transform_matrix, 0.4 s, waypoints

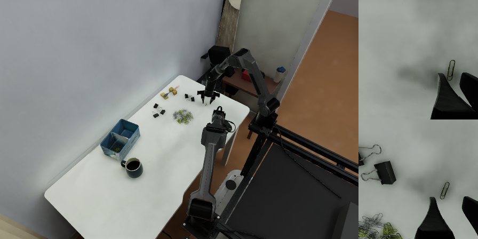R 382 -383 35, 4 2 -100, -87 -50 -5, 41. L 190 -150 22, 0 0 -100, -87 49 0, 25. Camera -98 575 1120, 38 -51 -77, -80 -60 0
right matrix: 0.498 -0.866 0.041 0.382 -0.867 -0.498 0.023 -0.383 0.001 -0.047 -0.999 0.035; gripper: 0.041
left matrix: -0.493 -0.870 -0.004 0.190 -0.870 0.493 0.003 -0.150 -0.001 0.005 -1.000 0.022; gripper: 0.025

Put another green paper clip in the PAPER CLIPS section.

right matrix: 0.499 -0.865 0.041 0.382 -0.866 -0.499 0.022 -0.383 0.001 -0.047 -0.999 0.035; gripper: 0.042
left matrix: -0.490 -0.872 -0.005 0.188 -0.872 0.490 0.004 -0.153 -0.001 0.006 -1.000 0.007; gripper: 0.026
